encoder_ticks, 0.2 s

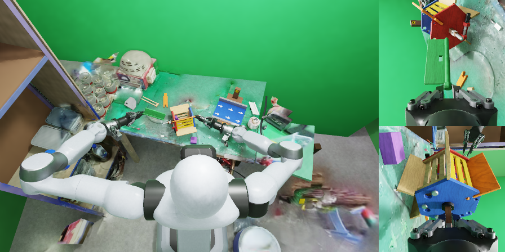R joints -8 46 -66 72 -36 21 38, 564 -41 95, 47 88 0, 1 0 100, 12. L joints -59 -14 126 -95 21 -23 -20, 542 287 181, 64 -65 -42, -24 35 -91, 17. Camera -128 30 1247, 48 -2 -88, -2 -100 1
1960,2566,1292,2866,1644,2290,2482,12,1372,1893,3482,966,2281,1792,1819,17

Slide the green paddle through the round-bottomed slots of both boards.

1960,2566,1292,2866,1644,2290,2482,0,1384,1922,3487,904,2193,1857,1846,3
